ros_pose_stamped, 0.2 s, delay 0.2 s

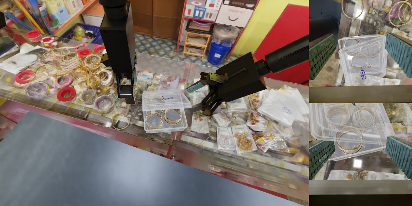R 403 -4 95, -11 63 -77, 99 17 0, 73. L 333 160 165, -1 -1 -100, 95 33 -1, 71. Base. Head 19 57. Camera 108 19 497, 52 17 -84, 32 -95 1
right_pose: {position: {x: 0.4027, y: -0.0041, z: 0.0955}, orientation: {x: -0.606, y: -0.720, z: -0.218, w: 0.259}}
right_gripper: {position: 0.0727}
left_pose: {position: {x: 0.3332, y: 0.1598, z: 0.1650}, orientation: {x: -0.580, y: -0.814, z: 0.006, w: 0.001}}
left_gripper: {position: 0.0707}
base: {forward: 0.0000, left: 0.0000, turn_left: 0.000}
head: {pan: 0.327, tilt: 0.998}

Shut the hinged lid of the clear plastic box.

right_pose: {position: {x: 0.4062, y: -0.0100, z: 0.0749}, orientation: {x: -0.639, y: -0.700, z: -0.214, w: 0.237}}
right_gripper: {position: 0.0741}
left_pose: {position: {x: 0.3332, y: 0.1598, z: 0.1650}, orientation: {x: -0.580, y: -0.815, z: 0.006, w: 0.000}}
left_gripper: {position: 0.0709}
head: {pan: 0.326, tilt: 0.997}
